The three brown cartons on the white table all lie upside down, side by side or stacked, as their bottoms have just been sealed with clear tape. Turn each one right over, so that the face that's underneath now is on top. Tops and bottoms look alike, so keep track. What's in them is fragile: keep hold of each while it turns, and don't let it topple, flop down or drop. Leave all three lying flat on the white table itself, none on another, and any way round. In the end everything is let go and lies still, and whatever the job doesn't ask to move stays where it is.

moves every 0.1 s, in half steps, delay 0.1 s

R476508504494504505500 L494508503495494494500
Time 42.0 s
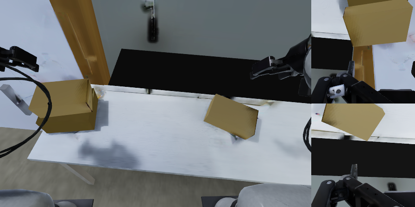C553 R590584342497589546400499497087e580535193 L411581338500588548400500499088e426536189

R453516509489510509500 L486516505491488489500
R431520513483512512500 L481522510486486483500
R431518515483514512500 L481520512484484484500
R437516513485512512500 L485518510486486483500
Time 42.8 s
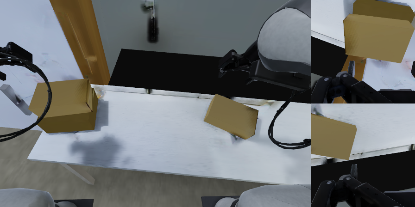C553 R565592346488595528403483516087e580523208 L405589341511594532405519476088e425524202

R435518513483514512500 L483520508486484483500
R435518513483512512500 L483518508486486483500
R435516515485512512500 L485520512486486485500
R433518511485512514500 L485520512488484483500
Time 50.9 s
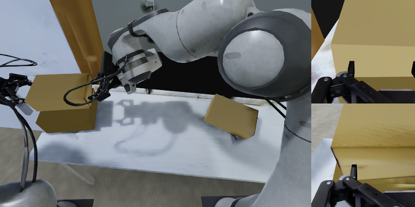C553 R433635368412547491486493599087e552534304 L383634362587547515513506401088e401530296

R499448492530498521500 L558456494535506486500
R501446490533496523500 L558458496539508486500
R503446490533496525500 L560464496537510486500
R503452490533494523500 L560470496537510488500
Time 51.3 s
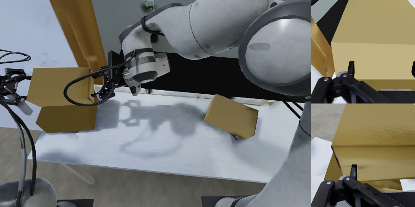C553 R438627368407537499487468594087e557529301 L388626363590536525513532406088e401526291

R503456490534494523500 L560470496537512488500
R503456490534492521500 L560472496537512490500
R505458487534492521500 L562476496537512490500
R509462487534490521500 L566480495537512492500
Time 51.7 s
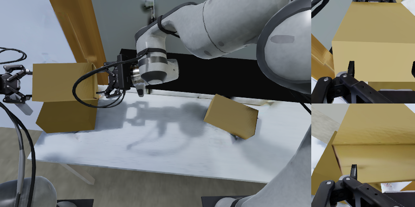C553 R444622369403525503488444582087e561527299 L395620363593524529511556418088e401524289

R509466485534490521500 L566480495537514492500
R509468485534490519500 L566484495537514492500
R509472485536490516500 L566490497538514494500
R510474483536488514500 L568494497538514494500
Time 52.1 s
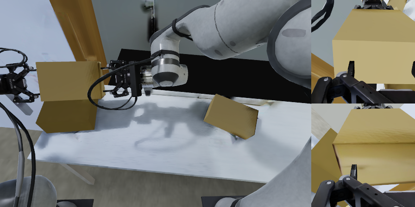C553 R451618369401514503491424564087e565525299 L402616363595513529509577436088e401524289

R512478483536488514500 L570496497536516496500
R514480482536486514500 L572498497536516496500
R514482480535486512500 L572500497536516498500
R516488482535486510500 L574504496536516498500
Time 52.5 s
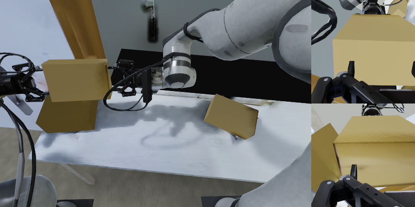C553 R459616369400506499494409541087e568525300 L411614362597504523506591459088e402525290

R516492482535488510500 L576508496536516498500
R518498478535486510500 L578512496536516500500
R520500480535486508500 L578512496536516500500
R522500482537486508500 L580514496536516502500
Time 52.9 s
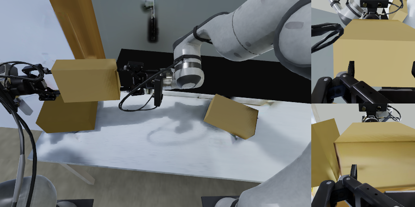C553 R468617368400501493498401516087e571526302 L420615362599500516503599484088e403526293

R522504484537488506500 L582516494536516502500
R520508482533484505500 L578520492533522505500
R518508482531480505500 L576520492531526505500
R516508484532478503500 L572522495531528505500
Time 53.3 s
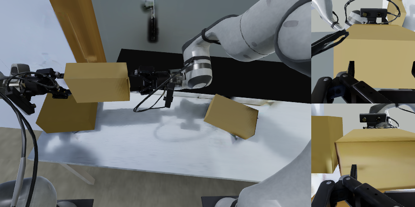C553 R479620366401501484500400490087e574528304 L431618361600500504500600510088e405528296

R517508488532478503500 L572524495531526507500
R518510484532478501500 L572526495529526507500
R518510484530478501500 L572524497529524509500
R519514486530480499500 L570528499529524511500
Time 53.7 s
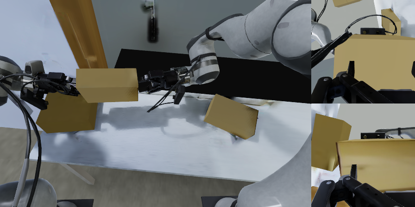C553 R488624366404507472502406467087e577530307 L440622360599506488498595532088e408529299

R519514486530480499500 L570530497529522511500
R519516486532482497500 L570530499529522513500
R519516486532482497500 L570530499529522513500
R519518486532484495500 L568532499530520515500
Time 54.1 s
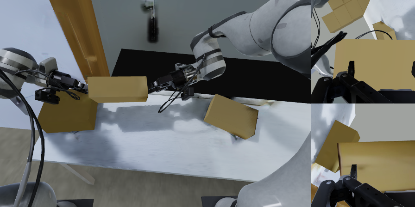C553 R498630364409519464504416446087e578530307 L449628360595519476497584553088e412529300

R517516488530484495500 L566532499530518515500
R517518488529484493500 L566534499530516515500
R515520486529484493500 L564534499530516517500
R513522487531486491500 L562536500530516517500
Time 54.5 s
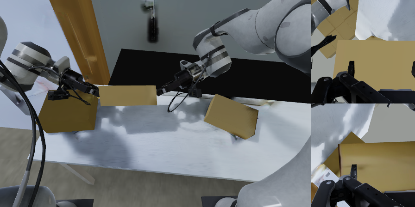C553 R507636364415535461505431428087e579529306 L457635359588536470496570571088e418526298

R512522485531488493500 L562534500530514517500
R511524485531488491500 L560536500530512517500
R509526485531488491500 L558536500530510519500
R504528483531490489500 L554536500530510519500
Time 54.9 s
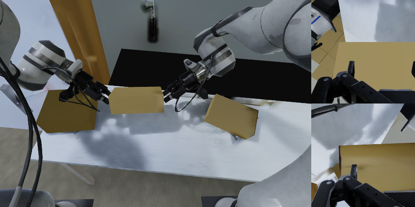C553 R516644364422552465505450414087e578526302 L464643359578555471496551586088e423523293

R504528483529492489500 L554536500530508519500
R500530484531492489500 L550538501530506519500
R499532486531492489500 L549538503530506521500
R494534483531494487500 L545536503530504519500
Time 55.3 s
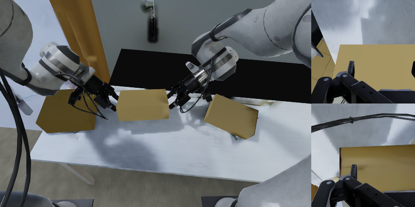C553 R522652364431568476506471404087e576522297 L469652359566572480496530595088e428519288

R490534485531494487500 L541536504530504519500
R484534484531496487500 L534538502530500519500
R480536486529496489500 L533536505532500519500
R476532484519498494500 L531530505523500512500
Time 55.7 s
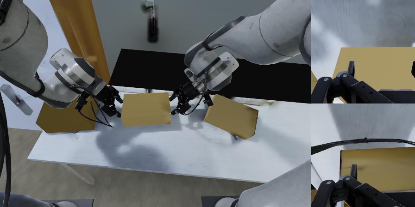C553 R525661364441580492505494400087e574520294 L471661359553585496496507600088e432518286

R472526485510498499500 L526524503513498505500
R471512487 L527508507
R473510489 L527508509
R475510489 L527508507
